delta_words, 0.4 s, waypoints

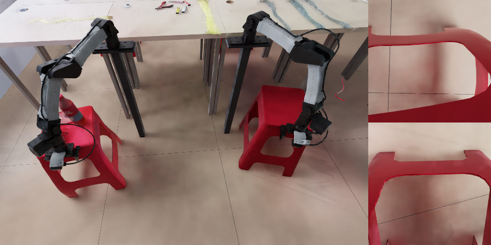R 553 909 606, -6 100 -8, -98 -4 19, 98. L -611 884 487, -13 98 -12, -97 -16 -20, 98. Camera 550, -2 78 63, 100 2 0

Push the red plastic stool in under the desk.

R right 26 up 13 away 54 tipaway 9 ccw 1 tipright 3 L left 5 up 1 away 44 tipaway 10 ccw 2 open 1
